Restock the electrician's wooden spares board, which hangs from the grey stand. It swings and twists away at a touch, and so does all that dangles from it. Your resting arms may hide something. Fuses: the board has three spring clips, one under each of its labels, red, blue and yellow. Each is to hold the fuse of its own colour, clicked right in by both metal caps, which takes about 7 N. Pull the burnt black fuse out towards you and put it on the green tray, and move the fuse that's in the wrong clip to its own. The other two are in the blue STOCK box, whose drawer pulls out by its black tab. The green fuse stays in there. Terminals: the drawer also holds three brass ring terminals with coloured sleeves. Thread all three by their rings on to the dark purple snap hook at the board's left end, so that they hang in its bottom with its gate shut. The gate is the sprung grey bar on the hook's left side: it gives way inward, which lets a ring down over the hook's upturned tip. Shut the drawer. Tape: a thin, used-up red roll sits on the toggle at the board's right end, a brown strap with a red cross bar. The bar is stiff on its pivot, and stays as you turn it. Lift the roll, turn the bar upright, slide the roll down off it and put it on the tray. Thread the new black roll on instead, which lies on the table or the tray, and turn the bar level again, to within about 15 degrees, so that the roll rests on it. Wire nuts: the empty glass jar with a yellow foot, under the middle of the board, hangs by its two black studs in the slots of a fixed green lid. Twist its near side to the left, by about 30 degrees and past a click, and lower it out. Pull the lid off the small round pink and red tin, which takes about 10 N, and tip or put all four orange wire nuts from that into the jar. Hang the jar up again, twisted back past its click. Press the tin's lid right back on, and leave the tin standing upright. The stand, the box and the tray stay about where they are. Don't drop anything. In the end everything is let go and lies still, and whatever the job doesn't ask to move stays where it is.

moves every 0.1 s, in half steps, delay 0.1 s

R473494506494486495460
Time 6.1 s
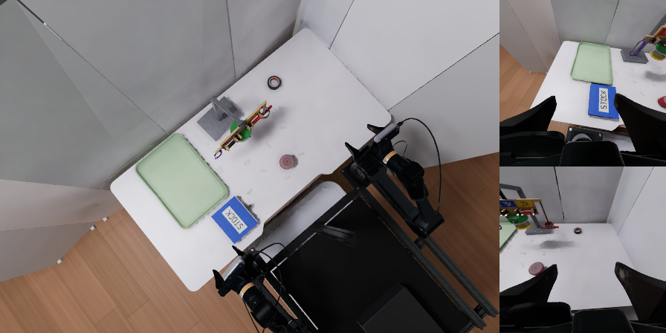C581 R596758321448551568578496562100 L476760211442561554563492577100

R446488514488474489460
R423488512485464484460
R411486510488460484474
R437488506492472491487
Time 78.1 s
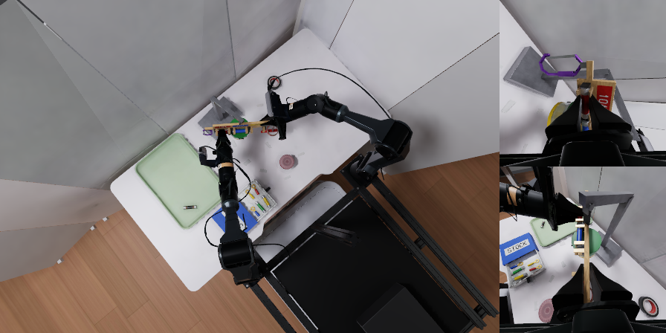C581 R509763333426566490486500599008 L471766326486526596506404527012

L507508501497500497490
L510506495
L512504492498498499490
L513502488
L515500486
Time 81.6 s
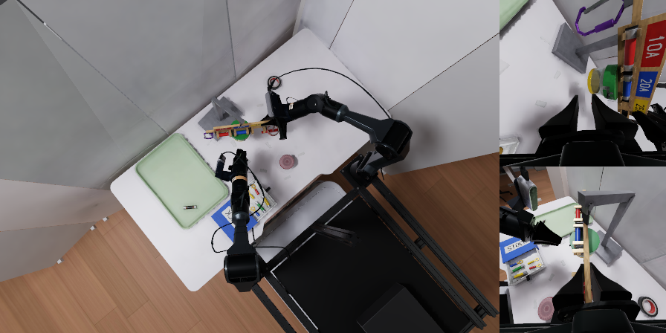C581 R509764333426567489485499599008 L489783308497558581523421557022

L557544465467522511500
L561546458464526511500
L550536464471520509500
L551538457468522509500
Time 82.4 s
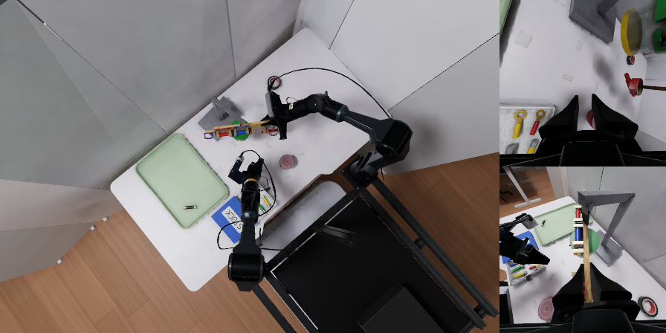C581 R509764333426567489485499599008 L501795297503580560544445571022

L558538428460530513500
L557538422457534516500
L551532417457534516500
L545528415456536517500
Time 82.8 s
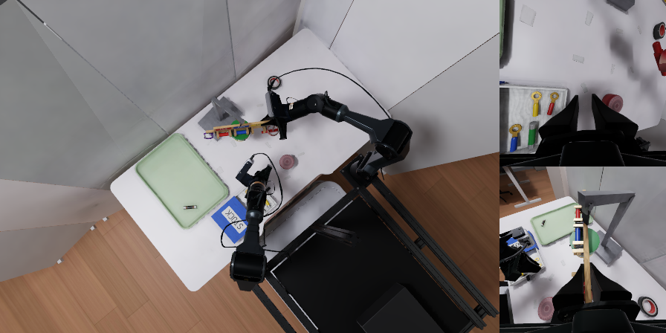C581 R509764333426567489485499599008 L509801286506592540559465573022

L540524412456536517500
L535520414459536517500
L525512435470526511500
L522506442472522510500
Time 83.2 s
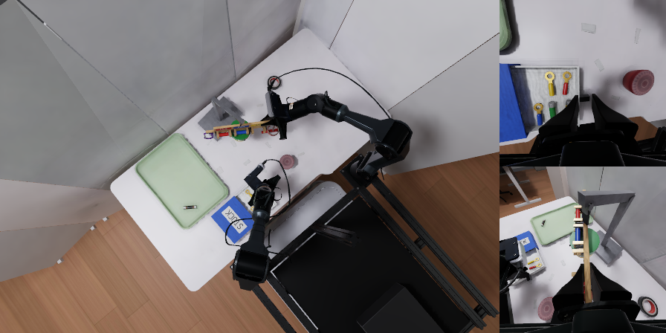C581 R509764333426567489485499599008 L514805274503598520573484566022

L519502445475522510500
L519502445475520510500
L515502449476520509500
L511500457481516507500
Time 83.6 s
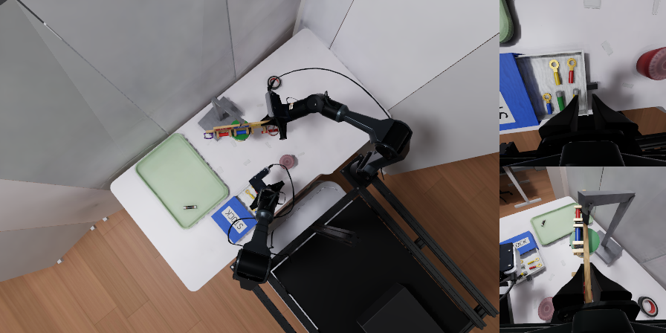C581 R509764333426567489485499599008 L515806269501599511578492562022

L510498464483514507500
L510498464486512507500
L509498465486512507500
L508498467486512507500
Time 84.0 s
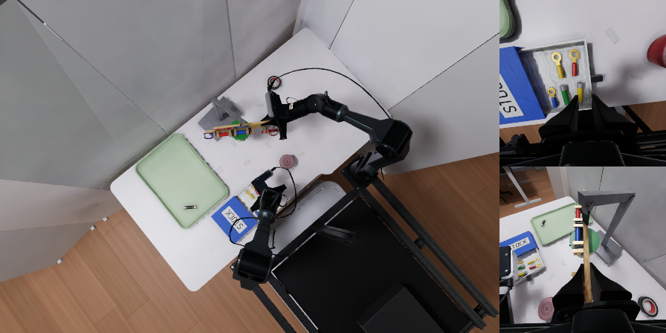C581 R509764333426567489485499599008 L516806265499600504582499557022

L506498466486512507500
L507498471488510505500
L507498477492508503500
L506498481492506503500
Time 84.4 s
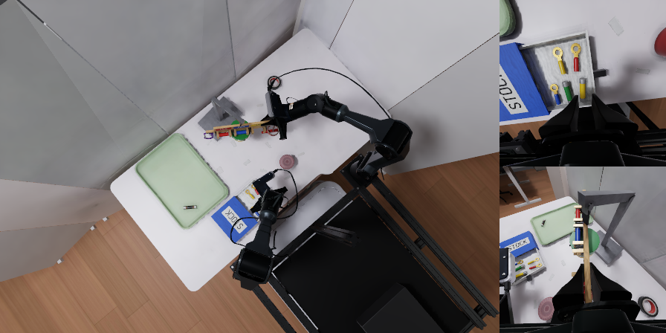C581 R509764333426567489485499599008 L516806263497600501584502554022

L506498481493504502500
L505496483493504502500
L506496484493504502500
L506496484493504502500
L506496484495504503500
L506496484495504503500
L506496484493504502500
L506496484493504502500
L506496484493504502500
L506496484495502503500
L506496484496504502500
L508496485494504500500
L505496486494504500500
L506496484493502502500
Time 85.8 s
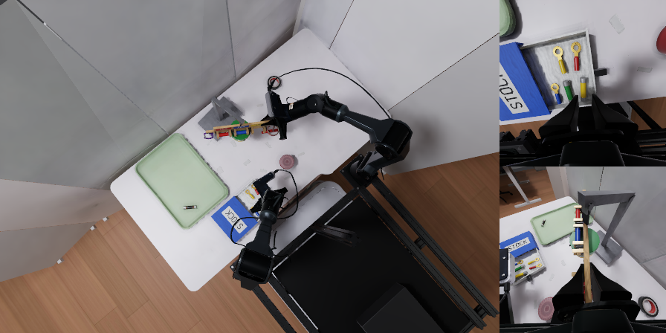C581 R509764333426567489485500599008 L516806262497600501585502553022

L505496486495502503500
L505496486496502502500
L506498484494502500500
L506498484494502500500
L506496484495502503500
L502508489503502487500
L498518490512500474500
L498532490512500474500
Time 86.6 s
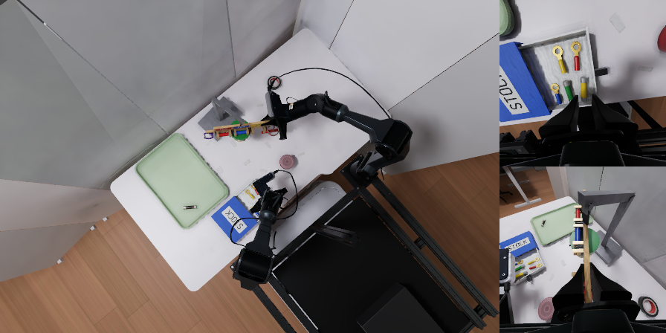C581 R509764333426567489485500599008 L516807262500600502585499553022

L502534491509500481500
L506532490503502487500
L508524485498502493500
L506522484495502496500
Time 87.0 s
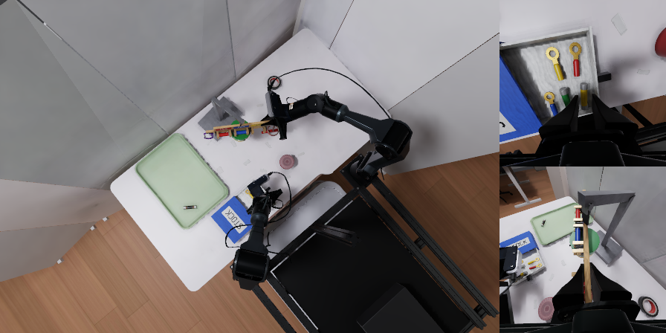C581 R509764333426567489485500599008 L515812263511599509583486553022

L507520483
L507522483
L507522483
L507516483
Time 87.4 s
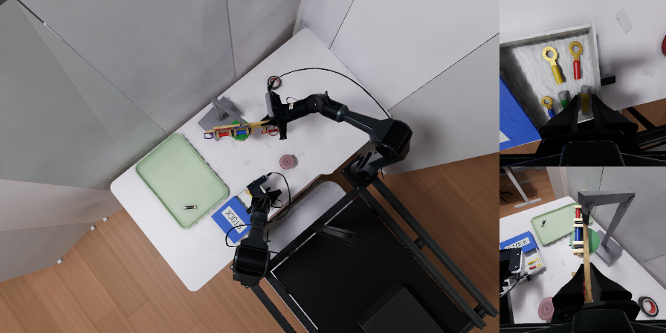C581 R509764333426567489485500599008 L515815263511599509583485553022

L509506487496502499500
L511498491498504499500
L509496489
L509498489
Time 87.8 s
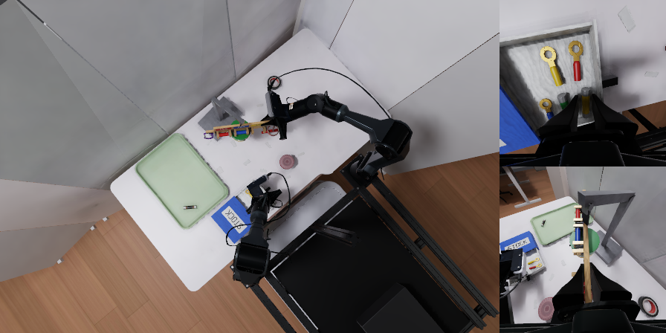C581 R509764332426567489485500599008 L515817263511599509584485553022

L511498488
L509498489
L509498489
L511498488
